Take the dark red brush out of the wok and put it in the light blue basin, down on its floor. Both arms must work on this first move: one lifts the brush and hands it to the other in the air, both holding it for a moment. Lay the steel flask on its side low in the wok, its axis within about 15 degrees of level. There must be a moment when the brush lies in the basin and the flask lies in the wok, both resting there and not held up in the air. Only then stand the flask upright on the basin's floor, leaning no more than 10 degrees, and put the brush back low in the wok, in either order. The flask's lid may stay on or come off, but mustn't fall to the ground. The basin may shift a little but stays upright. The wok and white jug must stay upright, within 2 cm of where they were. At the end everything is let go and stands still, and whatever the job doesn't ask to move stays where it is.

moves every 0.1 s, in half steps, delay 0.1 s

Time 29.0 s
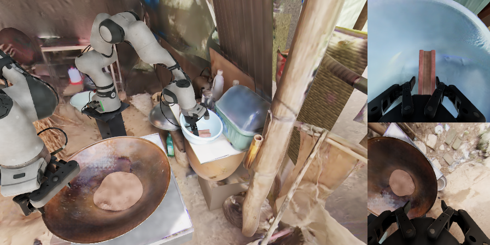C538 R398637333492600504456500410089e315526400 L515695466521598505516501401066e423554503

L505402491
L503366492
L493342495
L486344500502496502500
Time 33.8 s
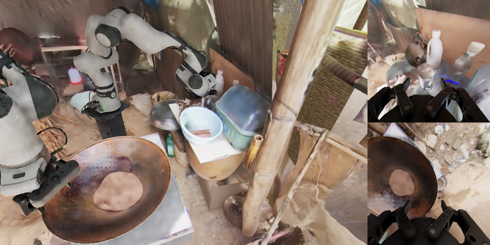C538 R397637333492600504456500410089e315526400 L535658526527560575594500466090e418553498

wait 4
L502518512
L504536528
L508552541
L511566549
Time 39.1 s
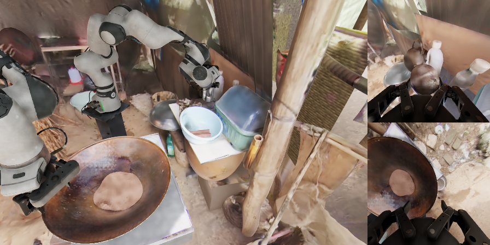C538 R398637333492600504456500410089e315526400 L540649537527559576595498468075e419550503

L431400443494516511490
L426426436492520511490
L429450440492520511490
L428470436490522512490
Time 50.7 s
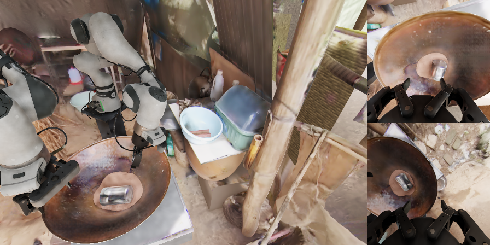C538 R398637333492600504456500410089e315526400 L441665394464593496510500401089e403551486

L561450562503494479500
L561454560503494479500
L566460563503494479500
L570464565503496479500
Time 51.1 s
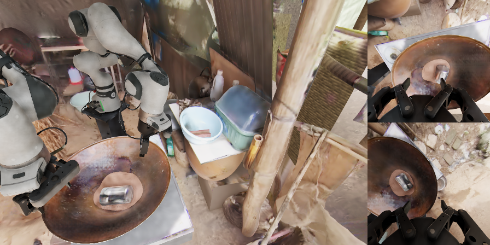C538 R398637333492600504456500410089e315526400 L450657403472596497512500401089e401545492

L568468563503496479500
R515510522501492504500 L570472563503498479500
R531518546501484506500 L572476562503498479500
R541524561501480508500 L571478560503500479500
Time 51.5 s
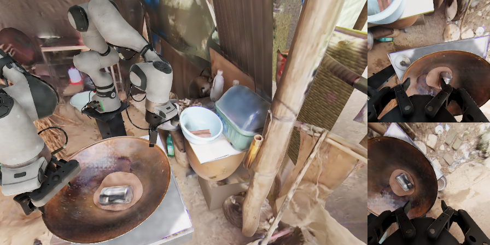C538 R398637334492600504457500410089e315526400 L460653413480598498515501401089e399541497

R549530572501478510500 L574482562501500480500
R551534573501476510500 L576484564501502480500
R550536568502478512500 L574484562501502480500
R550536568502478512500 L574484562501502482483
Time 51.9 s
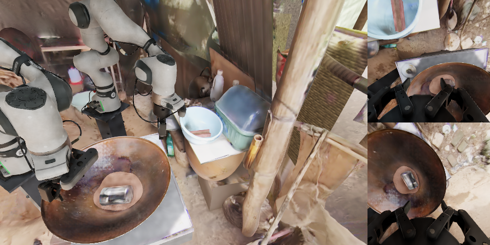C538 R404640345489599503468499405089e318527401 L470652423488599499516501401089e399538501

R552536565502478512500 L574484562501502482483
R556532563502478512500 L573484560503504481484
R560534562502478512500 L576484562503504479495
R561536562502478514500 L577484560503504479500
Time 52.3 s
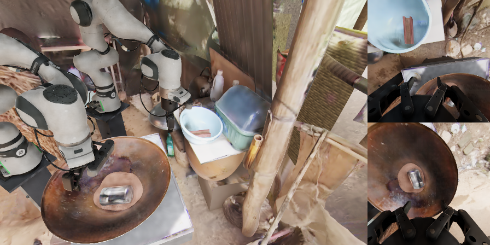C538 R410645356485599502479499402089e322528402 L480651433495600500517501401072e399536504

R559536560502478514500 L575484558501502482500
R559544556502480516500 L575482560501502482500
R558552554502480516500 L578482562503502479500
R556556549502482516500 L575482558503504479500
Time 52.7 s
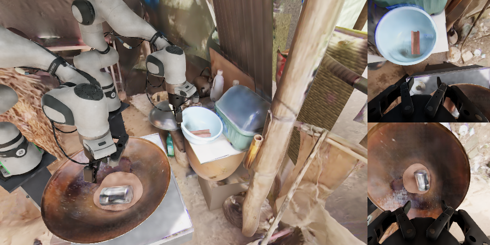C538 R417650367481598501490499400089e329530402 L491650443503600501517501402071e400535507

R553566543503484518500 L575482558503504481500
R552574539503486518500 L575484558503504481500
R549576533503486518500 L575484558503504481500
R546586526501488518500 L575498558503504481500
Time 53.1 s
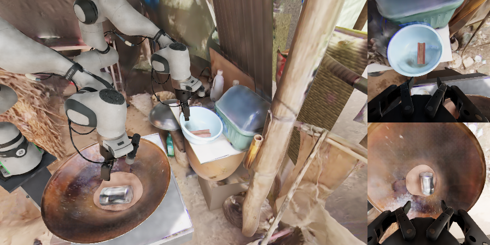C538 R423659374476597500498499400089e338535402 L501650453511599503517501402071e401535509

R543592520501492518500 L575512556501504482500
R540590514501494518500 L570522551502504484500
R540594508501496518500 L560546538504502485500
R537596505499498518500 L552564525504502487500
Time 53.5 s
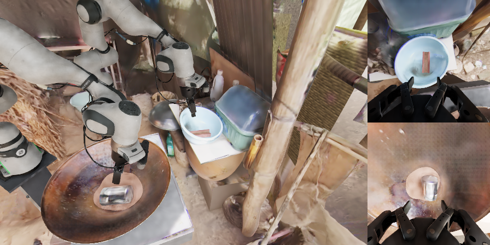C538 R427671378470595500503500400089e348541401 L509652462517598503517500402071e403535511

R533592501498498516500 L544576512505504489500
R528570500498500514500 L538562500505504491500
R522544499497502510500 L534554495503504493500
R518520499497502508500 L531544491503504493500
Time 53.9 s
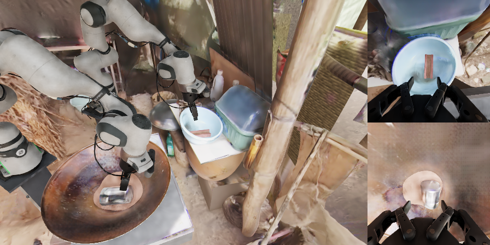C538 R430682378465594500505501400089e357549399 L512662466520598504518500402071e406538509

R514506500497502507500 L527538490501504494500
R510502501497502507500 L525534488
R508504501497502507500 L523530489
R506506501497502505500 L522524487
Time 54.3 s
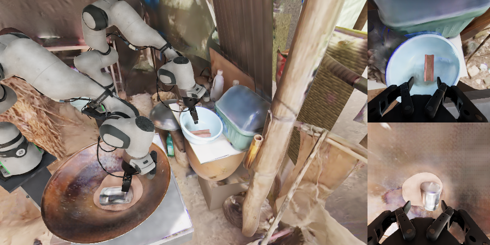C538 R431683378464593500504502400089e358551399 L513668467521598504517501401071e408540506

R506510499 L522522485
R504508497 L522520485
R501504496 L520522483
R499500496 L520520483
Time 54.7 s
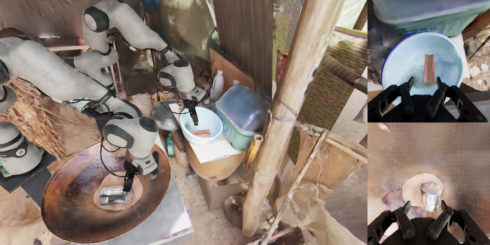C538 R432684379463593499504500400089e360553399 L513671467522597505517501401071e410541505

R497496496 L520516483
R498496498 L520510483
R498496500 L520506483
R496496503 L520502483
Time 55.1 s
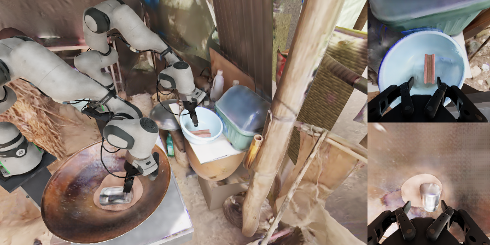C538 R432685378462593499503500400089e361554399 L513673467522597505517501401071e410542504

R496496503 L520502483
R496496503 L518502485
R496496503 L518502487
R496496503 L515502492
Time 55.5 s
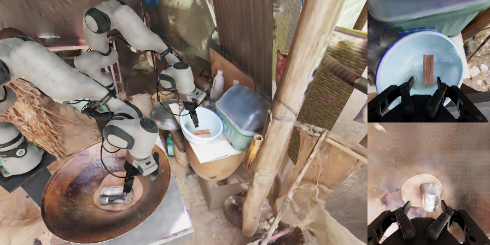C538 R432685378462593499503500400089e361554399 L514673465523597504516500401071e411543504

R496496503 L509502495
R496496503 L504500499
R496496503 L500500500
R496498503
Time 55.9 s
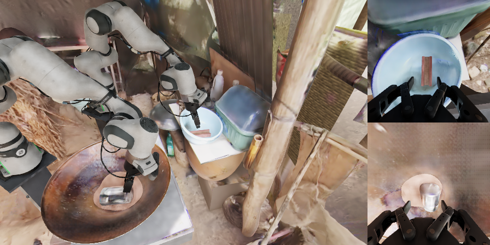C538 R432684378463593499503500400089e360554399 L516673465524597504516500401071e412544504

R496498503 L496498503
R494500503 L496498503
R496500503 L496498503
L496498503
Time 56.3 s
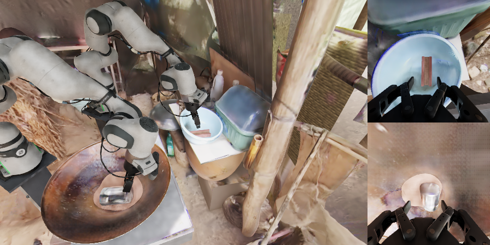C538 R432684378463593499503500400089e360553399 L516673465524597504516500401071e412544503

L496498503
L496498501
L496498501
L496498501
L496498501
L496498501
L496498501
L496498501
L496498501
R495520491500500512500 L496524501
R489538481499502524500 L498552500500500502500
R487558478498504531500 L498580500
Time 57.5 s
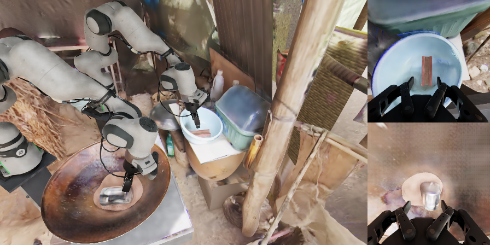C538 R430684378460592499503500400089e361554399 L516674465523597504516500401071e413544503

R496574472498504529500 L500598500
R506568475497504521500 L508582499
R509566478498504512500 L514576496
R508556485497502508500 L517564493
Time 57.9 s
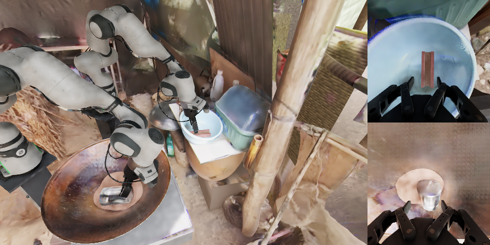C538 R427691377450587500502501400089e366561398 L513684466520598505516502401071e416548501

R506546487497502505500 L519556493495500495500
R506538489 L521550493495500495500
R508538489 L521536493
R510538486 L521524493
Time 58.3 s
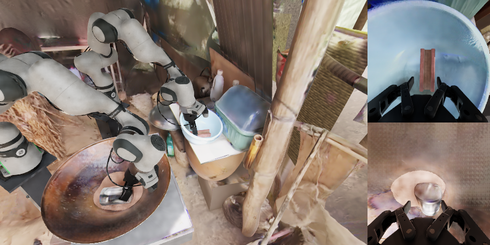C538 R425696376447585500502501400089e368565398 L513691466520598505517501401071e418552499

R510540486 L519514491
R510540486 L519510491
R510540488 L517510493
R508540489 L514512496
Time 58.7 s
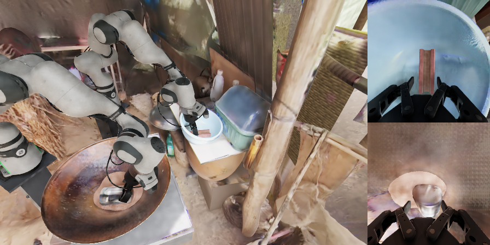C538 R424699376447585500502501400089e369566397 L514692465521598504516501401071e419553498

R508538489 L510510499
R510532488 L506508499
R510526488
R512522488
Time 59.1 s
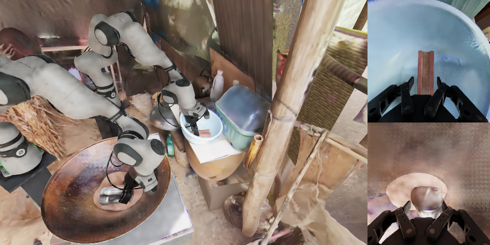C538 R424701376447585500503502400089e369567397 L516694465522597503516500401071e420554498

R512520488 L498496498
R512520488 L498496500
R510518488 L496496501
R509514493 L496498501
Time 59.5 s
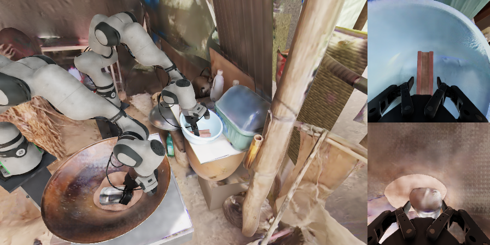C538 R424702376447585499502501400089e370568397 L516694465523597503516500401071e420555498

R508508497 L496498501
R506504499 L496498501
L496498501
L496498501
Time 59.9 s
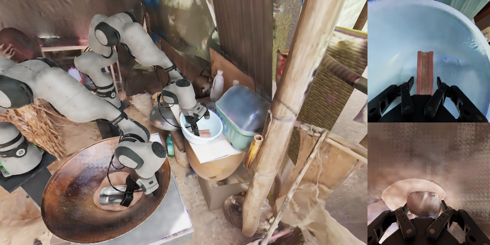C538 R425704375448585499501500400089e371570397 L516694465523597503516500401071e420555498

R498496500 L496498501
R496496503 L496498501
R496496503 L496498503
R496496503 L496498503
R496496503 L496498503
R496496503 L496498503
R496496501 L496498503
R496496501 L496498503
R496496501 L496498503
R496496501 L496498503
R496496501 L496498503
R496496501 L496498503
R498496502 L498496500
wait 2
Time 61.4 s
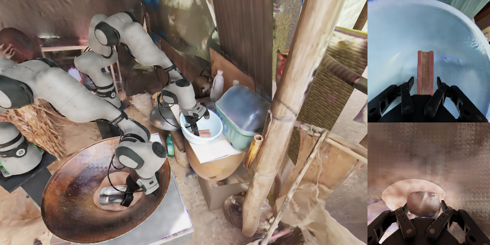C538 R426704375448585499501500400089e371570397 L516694465522597503516500401071e420554498

hold
hold
hold
hold
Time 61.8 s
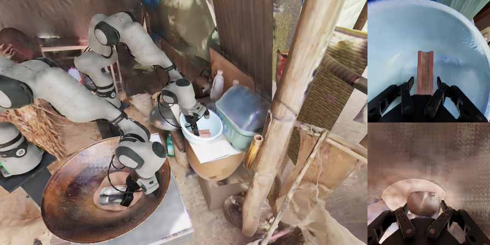C538 R426704375448585499501500400089e371570397 L516693465523597503516499401071e420554498

hold
hold
hold
R498502500500500500460 L500500500502500502460
R498500500500500500460 L500500500502500500460
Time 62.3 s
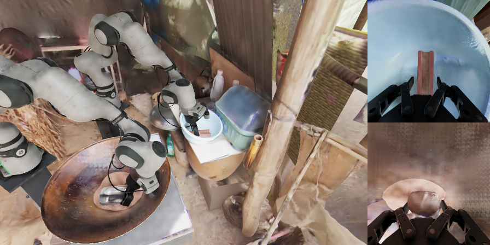C538 R426704375448585499501500400088e371570397 L515694465522597503516500401070e420554498

R498500500500500500460 L502500500502500500460
R498500498500500500460 L504498499500500500460
R498500498500500500460 L504498501500500500460
R498500498500500500460 L505498503500500500460
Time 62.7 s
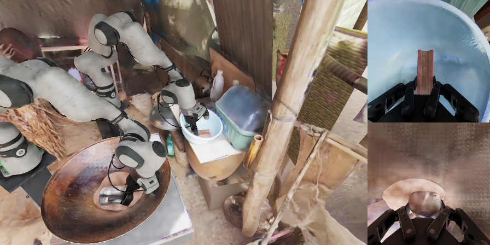C538 R426704375448585499502500400082e371570397 L515694464522598504516500401047e420554498

L505498503500500500460
L504498501
L504498501
L504498499
L504498499
L504500499
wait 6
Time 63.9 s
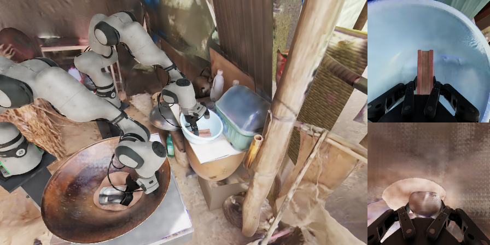C538 R425704375447585499502500400082e371570397 L516693465522597504516500401047e420554498

hold
hold
hold
hold
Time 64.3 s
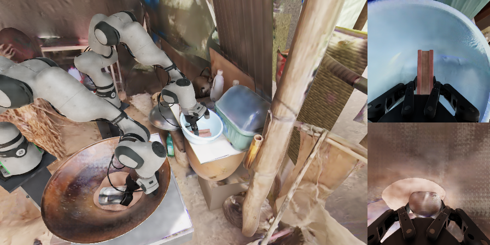C538 R425704375447585499501500400082e370570397 L516693465522597504516500401047e420554498

hold
hold
hold
R500472502 L500460498
R500444502 L500418498
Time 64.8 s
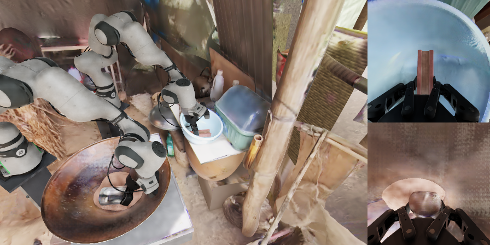C538 R425704375448585499501499400082e370569397 L516693465522598503516500401047e420553499

R498418500502502498490 L500378500
R492402501501502496490 L496350503
R482396499501506492490 L493340509
R471396498502508488490 L488342512
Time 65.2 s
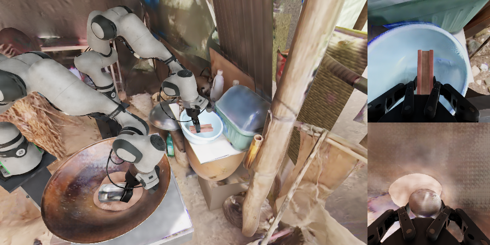C538 R427694374451587498501499400082e367563398 L517679463521598502516499401047e416548502

R465400499501510482490 L472354502504504497490
R465404499501512476490 L460366492504506497490
R468412503501514476490 L437404473504512497490
R469420507503514475490 L422438461504514499490
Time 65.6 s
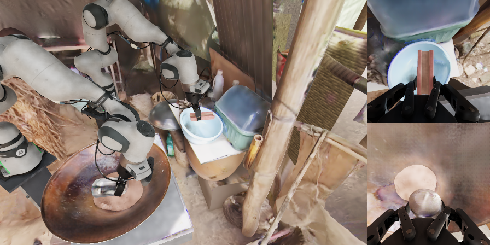C538 R424678371460591498498497400082e356549398 L515655461522598502513499401047e407538509

R475434510503514479490 L418468461504514499490
R479438509503514479490 L411492458502514500490
R481440507503514479490 L411502456502516498490
R484444504503514479490 L415506458502514498490
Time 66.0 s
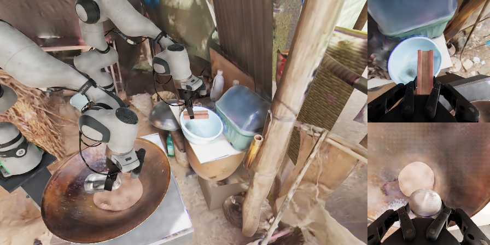C538 R421669370467595499494497400082e346540400 L506651454521598501504500400047e401535511

R486442498503516479490 L415504456499516496490
R485440492501516478490 L416502451497516494490
R486442490501516478490 L420502453497514494490
R486444484501516478490 L420502451497514494490
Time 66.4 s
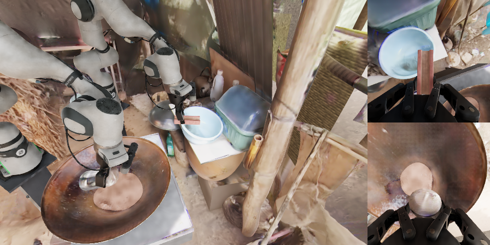C538 R419661368476597500489497401082e337534401 L494652446520598500495501400047e398533511

R485444480501516478490 L420502449497516494490
R487448478501516480490 L424502450497516494490
R488452471501516480490 L422502451497516494490
R489454467501516480490 L420502449495516495490
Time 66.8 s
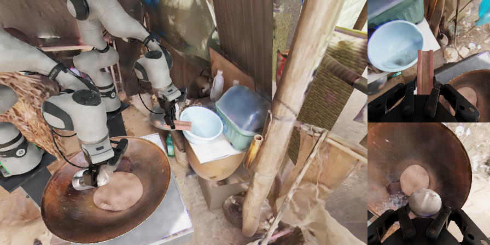C538 R416654364485599499483497401082e327529402 L483653437519598498485501401047e394532510

R491460465501516480490 L424502450495514493490
R490464461501516480490 L422502451495514493490
R492466457501514480490 L422502449495516495490
R492468457501512482490 L424502450495514495490
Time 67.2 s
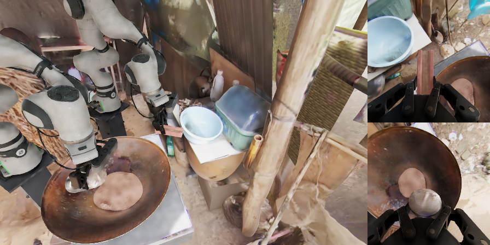C538 R413648358494600498476497403082e320527403 L472654429520598496476501403047e392531510

R493472452502512484490 L424502450495516495490
R495474448502512484490 L424502448495516495490
R497476448502510484490 L426504450495516495490
R496480444500510484490 L426506450495514495490
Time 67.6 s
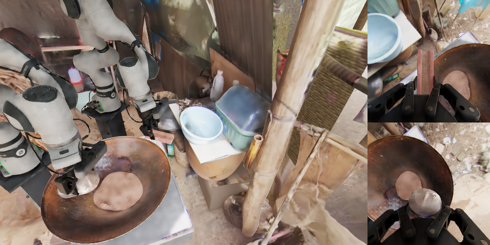C538 R410645350500600497470497405082e315526403 L461655420519598494466500406047e389531509

R498480442500510484490 L424512448495514495490
R498482446500508486490 L428514450495512495490
R498482444500508486490 L430524448495512495490
R498482442500508486490 L431534445495512495490
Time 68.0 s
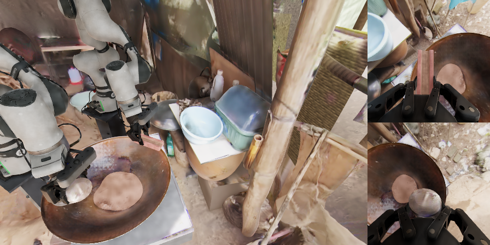C538 R407643341505600495464497407082e313525403 L450655412519598492458500409047e387531507

R500482443500508486490 L436540447495510497490
R499480439500510484490 L437552444497508496490
R499480437500510484490 L439558444497506496490
R499480439500508484490 L445560443495506497490
